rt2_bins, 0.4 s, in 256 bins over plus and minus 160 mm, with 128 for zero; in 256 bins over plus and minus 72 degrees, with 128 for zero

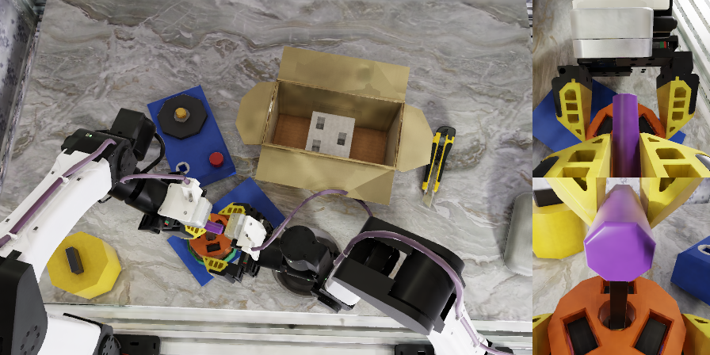R 205 113 57, 27 94 -19, 96 -28 -1, 78. L 212 132 126, -22 -69 -70, -96 28 2, 15. Camera -3 -5 935, 35 3 -94, 4 -100 -2

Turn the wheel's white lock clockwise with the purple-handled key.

0 129 128 128 128 128 130 154 140 126 126 127 122 110 255
